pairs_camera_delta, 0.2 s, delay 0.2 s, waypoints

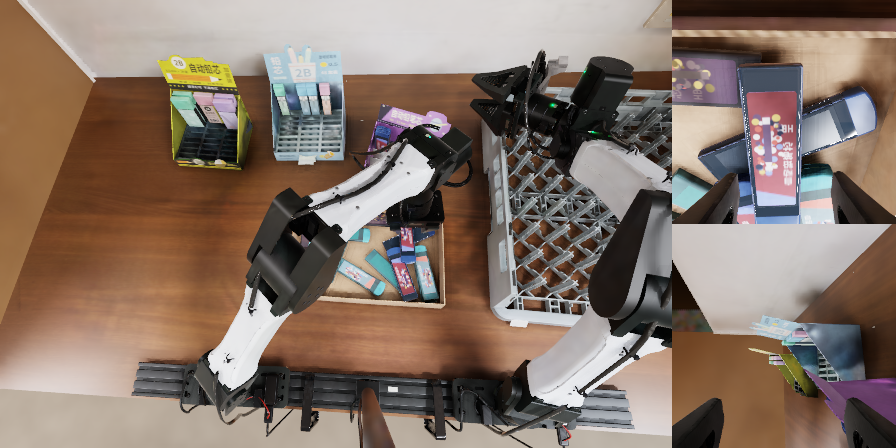R 261 -238 657, -73 -50 47, 28 40 87, 61. L 149 6 736, 10 45 89, 99 -2 -10, 43. Camera 750, -7 -37 -93

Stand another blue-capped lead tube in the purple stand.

R: position x=-1 y=+0 z=-1 rotation rx=+0.1 ry=-0.2 rz=+0.0 grip=+1 | L: position x=-6 y=+2 z=+8 rotation rx=-0.1 ry=-1.0 rz=-0.3 grip=+1
